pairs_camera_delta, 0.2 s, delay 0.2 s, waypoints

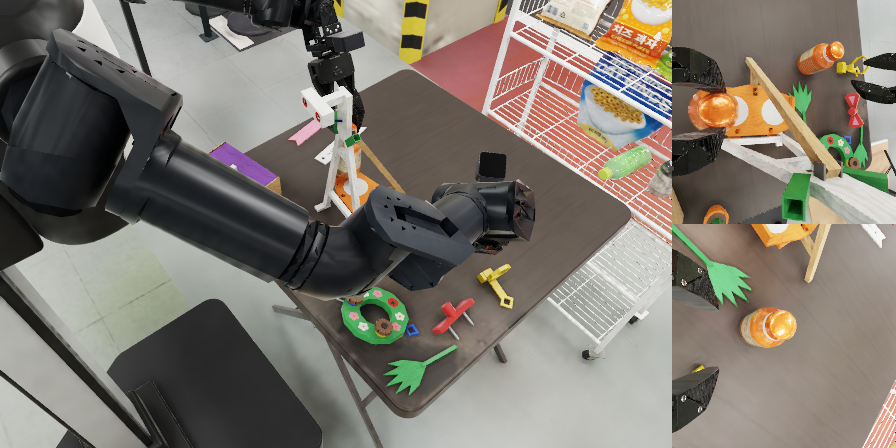R 271 30 1078, 8 15 98, 99 11 -10, 61. L 27 -203 1145, 27 88 40, -86 40 -32, 38. Camera 820, 0 -63 -78

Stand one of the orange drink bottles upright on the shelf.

R: position x=+0 y=-1 z=+0 rotation rx=-0.2 ry=-0.5 rz=-0.4 grip=+1 | L: position x=+2 y=+1 z=-1 rotation rx=+0.0 ry=+0.1 rz=+0.0 grip=-38
